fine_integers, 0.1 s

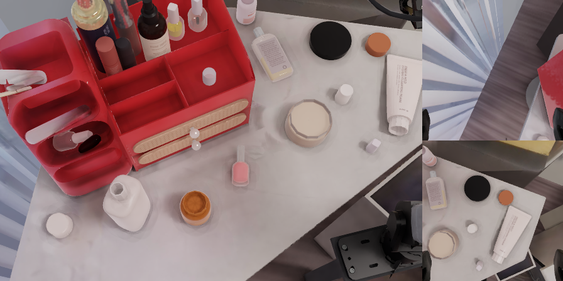R 273 -359 306, 49 -3 -87, -2 -100 2, 98. L 286 353 318, 57 12 -81, 4 -99 -11, 98. Camera -39 24 829, 34 -8 -94, -23 -97 0
27296,-35894,30628,30135,-161,7951,9820,28598,35338,31779,-28818,-82,-9061,9820

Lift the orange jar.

27297,-35894,30628,30135,-161,7951,9820,28768,35219,34832,-26822,-790,-10834,9820
